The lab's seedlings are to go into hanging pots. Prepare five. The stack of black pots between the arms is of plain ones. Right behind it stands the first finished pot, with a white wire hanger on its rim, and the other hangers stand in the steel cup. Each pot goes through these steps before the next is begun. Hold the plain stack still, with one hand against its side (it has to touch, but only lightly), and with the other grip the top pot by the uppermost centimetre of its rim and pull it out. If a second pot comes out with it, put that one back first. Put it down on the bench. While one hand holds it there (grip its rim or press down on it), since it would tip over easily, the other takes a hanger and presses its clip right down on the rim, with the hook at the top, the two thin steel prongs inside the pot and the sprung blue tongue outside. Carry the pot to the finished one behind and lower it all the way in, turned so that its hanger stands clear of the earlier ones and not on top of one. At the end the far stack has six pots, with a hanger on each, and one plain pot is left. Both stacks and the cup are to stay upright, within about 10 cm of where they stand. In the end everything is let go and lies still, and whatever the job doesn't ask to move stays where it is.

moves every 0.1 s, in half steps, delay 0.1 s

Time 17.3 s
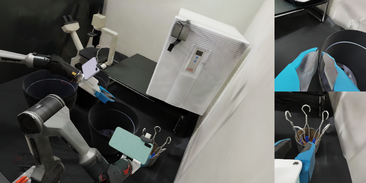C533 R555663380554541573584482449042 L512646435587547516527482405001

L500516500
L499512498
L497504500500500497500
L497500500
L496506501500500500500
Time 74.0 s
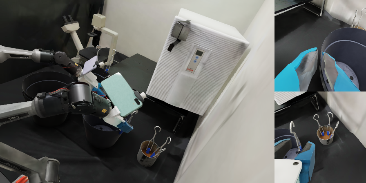C533 R527628383560563550558509419041 L508652447588548501510484402002

R532538442488518501500
R539536445488518501500
R538532453491516501500 L494486495500500503499
R532530462494514502500 L489474491500498503499
R521522478497510502500 L483446493500494503499
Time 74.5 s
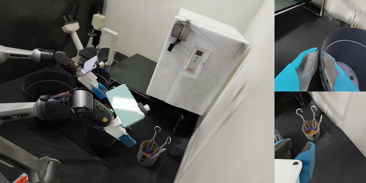C533 R534635372564567536547503412041 L507652447587549501510484402002

R513514488 L478420496502490499499
R507506495 L480416500501490494499
R504504499 L478394511500486490499
R504504499 L479374522500480486499
R504502499 L477366526500480483499
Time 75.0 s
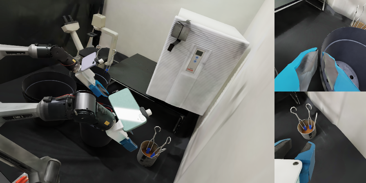C533 R535637369565568533544502410041 L502648446583556505516485402002

L471360528499478481499
L468360528498478480499
L471374525498480480499
L470374527498478480499
L468372528496476478499
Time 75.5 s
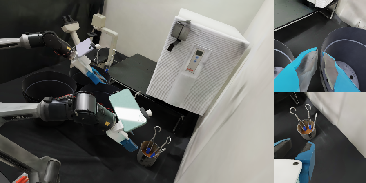C533 R536637369565568533544502410041 L495633451582555515528483405002

L470382524496480478499
L466378524495480476499
L463374527495478476499
L469388525496480478499
L462384530497480475499
